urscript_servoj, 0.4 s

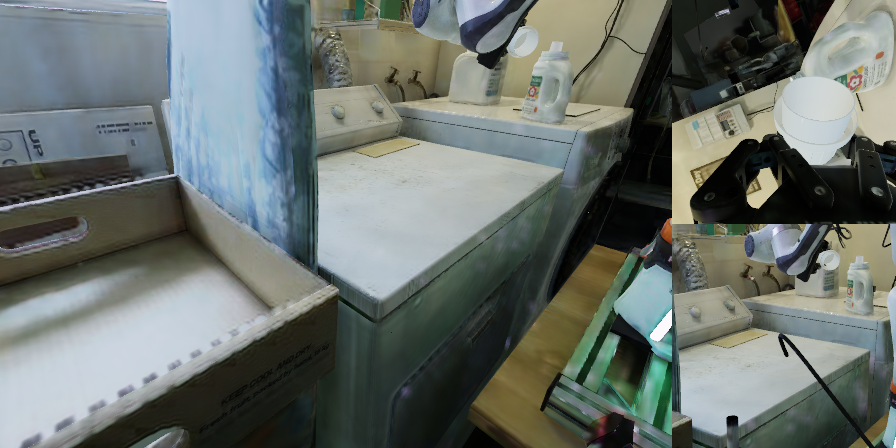R joints 41 8 -57 -119 -79 101 55, 475 -378 293, -22 -96 -15, 39 5 -92, 56. Camera 55 628 258, 67 -59 -46, -66 -75 0
servoj([0.7196, 0.1387, -0.9981, -2.0760, -1.3769, 1.7541, 0.9605])
rq_move(94)

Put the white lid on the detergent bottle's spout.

servoj([0.6755, 0.2613, -1.0488, -2.0646, -1.5694, 1.7273, 1.5313])
rq_move(211)
